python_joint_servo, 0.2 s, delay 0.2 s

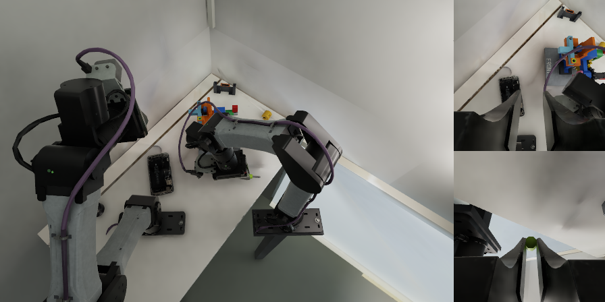R joints 54 92 56 -67 4 -36, 132 -80 58, -7 -23 -97, 100 -1 -7, 12. L joints -5 39 76 -68 0 -11, 164 182 325, 85 -9 -51, 0 -99 17, 26. Camera -192 -8 837, 47 -2 -88, -2 -100 1
right.servo_j([0.945, 1.603, 0.977, -1.171, 0.075, -0.621])
right.gripper.move(0.012)
left.servo_j([-0.090, 0.685, 1.327, -1.185, 0.009, -0.194])
left.gripper.move(0.026)

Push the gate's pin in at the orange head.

right.servo_j([0.853, 1.437, 1.164, -1.268, -0.001, -0.575])
right.gripper.move(0.000)
left.gripper.move(0.027)
